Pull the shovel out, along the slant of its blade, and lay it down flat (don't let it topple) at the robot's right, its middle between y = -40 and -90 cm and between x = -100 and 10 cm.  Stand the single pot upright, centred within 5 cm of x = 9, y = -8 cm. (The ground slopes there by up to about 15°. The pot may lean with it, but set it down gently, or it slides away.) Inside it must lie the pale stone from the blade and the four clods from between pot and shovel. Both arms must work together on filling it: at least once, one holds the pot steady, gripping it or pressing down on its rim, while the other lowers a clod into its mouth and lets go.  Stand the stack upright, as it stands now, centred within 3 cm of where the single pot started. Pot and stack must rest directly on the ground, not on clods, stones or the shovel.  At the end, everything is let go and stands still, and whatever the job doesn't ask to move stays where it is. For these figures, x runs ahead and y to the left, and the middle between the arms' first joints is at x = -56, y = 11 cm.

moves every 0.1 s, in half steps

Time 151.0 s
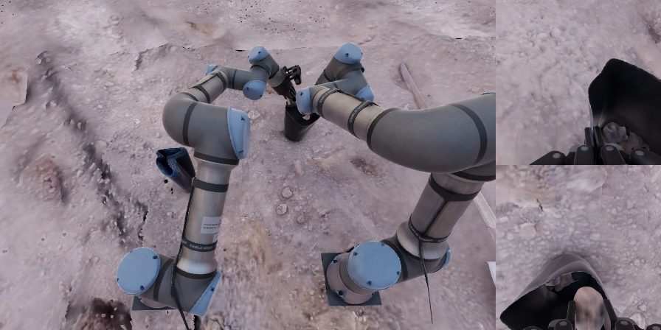C559 R553711433475596511405478479028 L551727460559580495494498400004

R504500502
hold
hold
R499530522
R497598564
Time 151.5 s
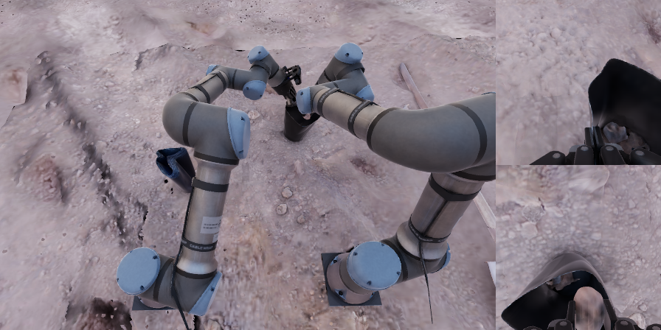C559 R553712434475596511405478478028 L551727460559580495494498400004

R496668600
R495688604
R498654582
R500604552
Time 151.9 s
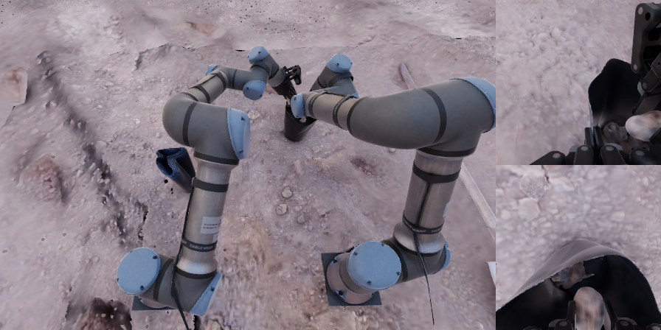C559 R553731445475596511405478478028 L551727460559580495494498400004

R499560528
R499530512
R500516506
R500508502
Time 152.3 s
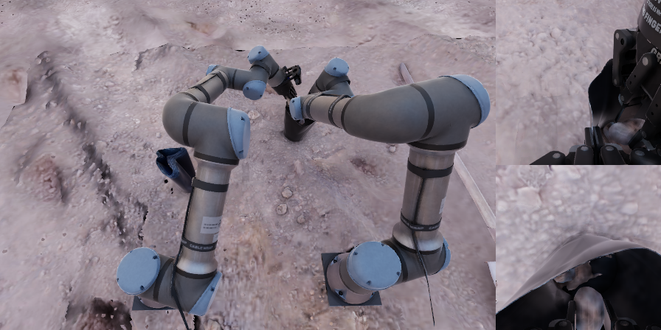C559 R553736447475596511405478478028 L551727460559580495494498400004

R500506502
R500504500
hold
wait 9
R500500500500500500526
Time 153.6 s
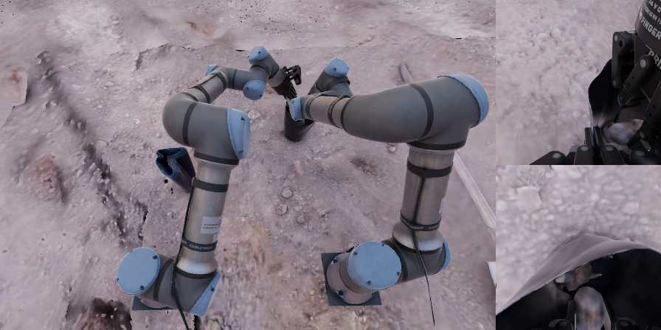C559 R553736448475596511405478478028 L551727460559580495494498400004

R500500500500500500526
R500498500500500500526
R500498500500500500526
R500498500500500500526
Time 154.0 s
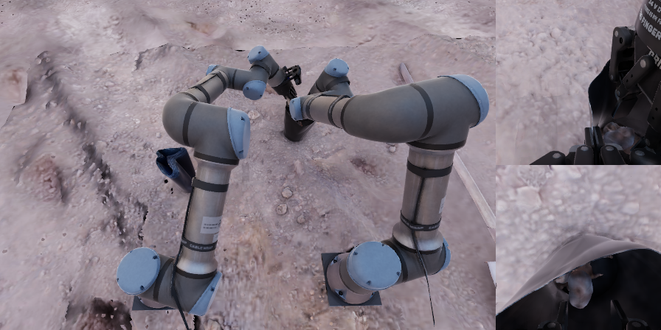C559 R553736448475596511405478478048 L551727460559580495494498400004

R500498500500500500511
hold
hold
hold
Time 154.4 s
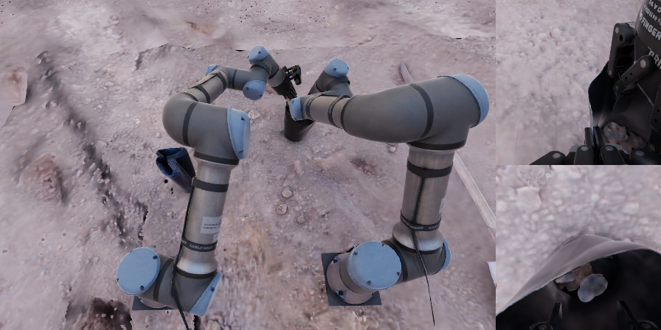C559 R553736447475596511405478478054 L551727460559580495494498400004

hold
hold
hold
R502470490
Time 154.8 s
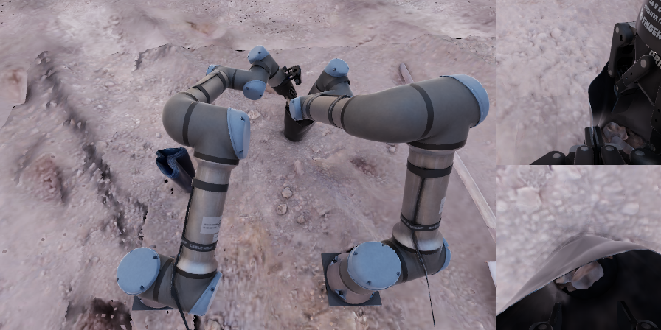C559 R553736447475596511405478478054 L551727460559580495494498400004

R512408460
R523352427
R526342415
R521374429
